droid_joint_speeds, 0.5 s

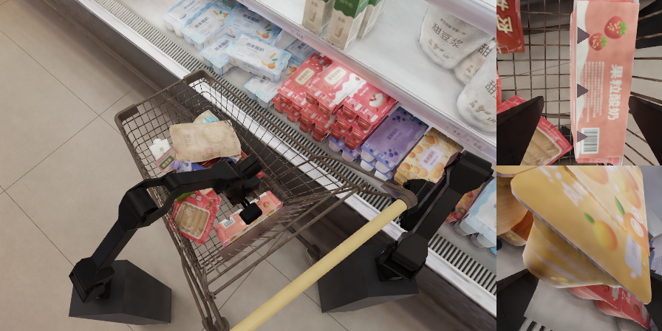R joints -38 140 18 86 9 -37, 250 -627 81, 54 -61 -58, -29 -78 55, 86. L joints -56 139 94 -36 8 0, 243 -2 99, -4 -20 -98, -83 -53 14, 82. Camera -151 3 1206, 44 -3 -90, -6 -100 0

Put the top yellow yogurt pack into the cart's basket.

[0.03, -0.36, -0.12, -0.01, 0.06, -0.20, 0.00, 0.00, 0.00, 0.00, 0.00, 0.00, 0.00, 0.05]
